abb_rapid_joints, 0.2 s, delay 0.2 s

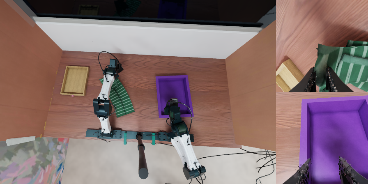R joints 18 43 39 -38 12 11, 252 -211 198, 75 2 -66, 3 -100 0, 37. L joints -5 122 107 -54 -15 47, 498 265 138, 36 26 -90, -66 -60 -44, 11. Camera 73 19 1164, 26 1 -97, 4 -100 0
T_ROB_R: MoveAbsJ [18.4,43.4,39.3,-38.3,12.2,10.7], vmax, fine, tool0;
T_ROB_R: g_MoveTo 37.4;
T_ROB_L: MoveAbsJ [-5.2,122.4,107.0,-54.2,-15.4,47.1], vmax, fine, tool0;
T_ROB_L: g_MoveTo 11.3;

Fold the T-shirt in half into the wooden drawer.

T_ROB_R: g_MoveTo 37.8;
T_ROB_L: MoveAbsJ [-0.6,114.5,105.9,-56.5,-19.6,43.1], vmax, fine, tool0;
T_ROB_L: g_MoveTo 0.0;
